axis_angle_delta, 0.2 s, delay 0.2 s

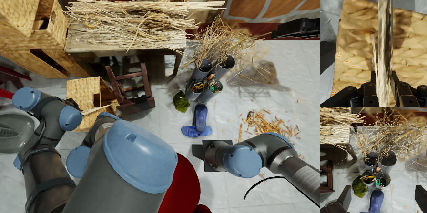R 375 -358 859, 51 2 -86, 2 -100 -2, 88. L 220 434 470, 3 1 -100, 94 34 4, 22. Camera 82 14 1183, 24 -1 -97, 0 -100 1

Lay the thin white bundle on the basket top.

left position: 0.0 0.0 -0.5; gripper: 0.0
